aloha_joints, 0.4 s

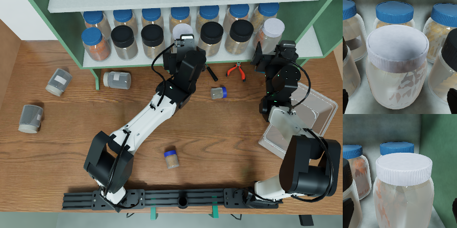R joints -7 97 52 45 -2 -1, 505 -314 288, 99 -11 2, -11 -99 1, 92. L joints -38 107 86 -3 -35 -17, 488 -2 295, 95 0 -32, 1 -100 4, 91. Camera 22 34 916, 35 1 -94, -1 -100 -2
[-0.666, 1.868, 1.508, -0.056, -0.604, -0.289, 0.98, -0.119, 1.697, 0.910, 0.794, -0.026, -0.013, 0.99]

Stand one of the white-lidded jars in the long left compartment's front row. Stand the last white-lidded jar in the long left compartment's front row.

[-0.741, 1.739, 1.487, -0.215, -0.683, -0.351, 1.00, -0.178, 1.467, 0.826, 0.609, -0.091, -0.011, 1.00]
